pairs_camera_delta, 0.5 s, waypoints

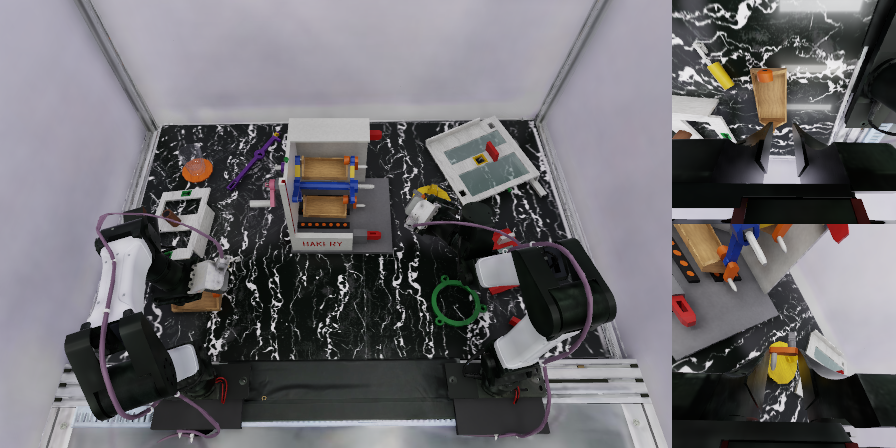R 205 -48 1018, -55 -57 61, 50 -81 -31, 40. L -330 153 927, 29 48 83, 1 87 -50, 30. Camera 959, -1 -52 -86

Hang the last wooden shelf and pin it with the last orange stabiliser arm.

R: position x=-42 y=-12 z=-27 rotation rx=+19.3 ry=-2.2 rz=-23.5 grip=-40 | L: position x=-2 y=+3 z=-2 rotation rx=-0.8 ry=-0.4 rz=+0.5 grip=-1
